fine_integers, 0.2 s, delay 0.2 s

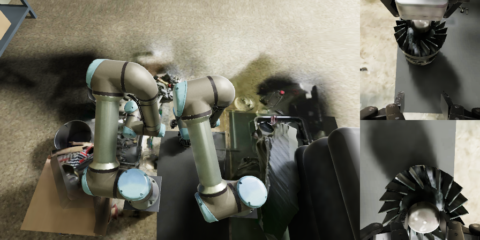R 430 22 130, -1 -18 -98, 100 0 -1, 46. L 428 200 174, 0 -47 -88, -100 0 0, 52. Camera -141 38 1413, 46 3 -89, 6 -100 0
43038,2155,13039,21355,21261,-1968,4560,42772,20008,17395,19481,-19525,4835,5243

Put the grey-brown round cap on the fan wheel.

43051,2268,12943,21358,21270,-1971,6792,42770,20010,17392,19482,-19526,4838,5260
